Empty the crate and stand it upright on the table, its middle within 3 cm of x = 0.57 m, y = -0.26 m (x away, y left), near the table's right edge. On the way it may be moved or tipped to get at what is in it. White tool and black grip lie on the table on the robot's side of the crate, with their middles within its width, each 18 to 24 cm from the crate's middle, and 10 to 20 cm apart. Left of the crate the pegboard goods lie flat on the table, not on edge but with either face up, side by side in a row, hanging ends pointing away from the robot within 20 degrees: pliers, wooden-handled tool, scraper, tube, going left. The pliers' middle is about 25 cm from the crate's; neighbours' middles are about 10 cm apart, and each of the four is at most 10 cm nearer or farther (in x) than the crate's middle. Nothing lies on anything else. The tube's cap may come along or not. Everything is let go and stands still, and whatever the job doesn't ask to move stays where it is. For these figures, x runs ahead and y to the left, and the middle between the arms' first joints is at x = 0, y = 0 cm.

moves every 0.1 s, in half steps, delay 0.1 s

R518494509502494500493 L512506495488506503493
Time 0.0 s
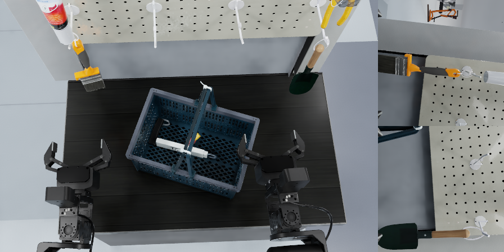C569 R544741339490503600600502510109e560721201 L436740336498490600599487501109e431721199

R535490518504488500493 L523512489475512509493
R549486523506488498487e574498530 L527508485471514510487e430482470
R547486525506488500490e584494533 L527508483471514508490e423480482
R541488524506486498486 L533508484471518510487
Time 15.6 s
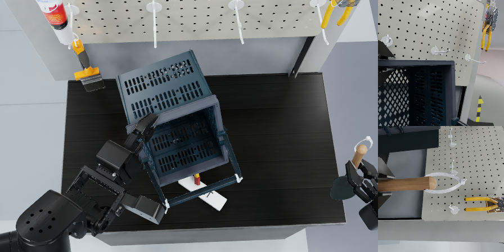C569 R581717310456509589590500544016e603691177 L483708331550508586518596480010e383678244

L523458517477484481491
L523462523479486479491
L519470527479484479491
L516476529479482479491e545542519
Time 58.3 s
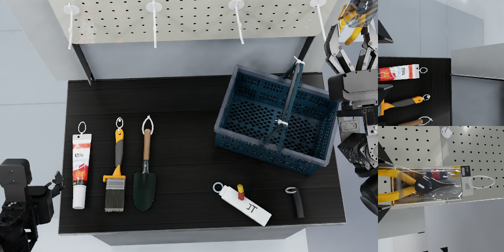C569 R569666357489463592599500512049e621677239 L417746311497570571600500504057e371672208

R500494492
R500496496
hold
hold
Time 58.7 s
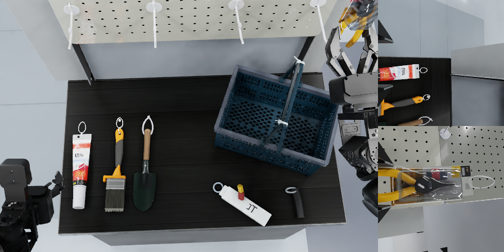C569 R569666356488463592599500512049e622675237 L417746311497570571600500504057e371672208

hold
R481512483490498499490
R460528468480498497490
R448538461476496495490
R448540459474496497490
R450540459474496497490
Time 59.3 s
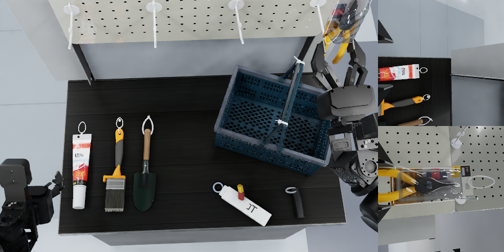C569 R561672349487479597599500513049e624671235 L417746311497570571600500504057e371672208

R448538459476494497490
R450540461476496497490
R450540461474496495490
R450540465474496497490
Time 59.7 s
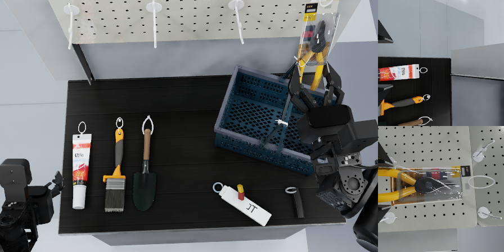C569 R551681341484498599599499516049e625669234 L417746311497570571600500504057e371672208

R452536467478498497490
R450540469478498497490
R450542471478496499490
R451542475478498499490
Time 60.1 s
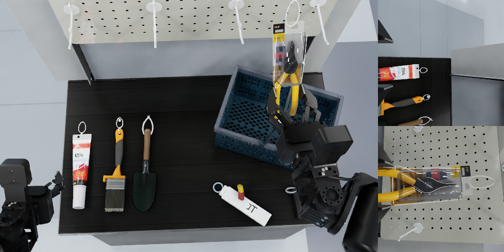C569 R541691335484518597599500516049e624672236 L417746311497570571600500504057e371672208

R453546477478498497490
R451546479478498499490
R453548483478500499490
R451550485480500499490
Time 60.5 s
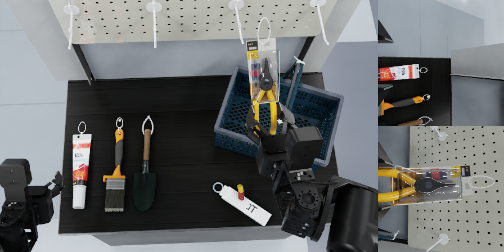C569 R533701331485532593599500516049e619679240 L417746311497570571600500504057e371672208

R455552487480500497490e463552518
R457556488478500497490
R457554490478500499490
R457556490478500499490
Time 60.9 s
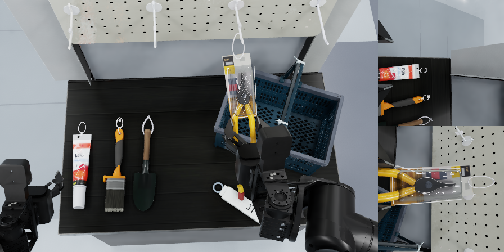C569 R525713328486547587599500515049e612688244 L417746311497570571600500504057e371672208

R455556489480500497490
R455556487480500497490
R455556487478500497490
R455556487478500497490
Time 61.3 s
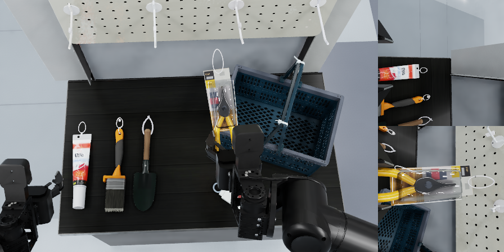C569 R515726325489562578599500514049e602696249 L417746311497570571600500504057e371672208

R455556487478500499490
R457558488478500497490
R457556490480500497490e445532511
R459556490480500499490e448530507
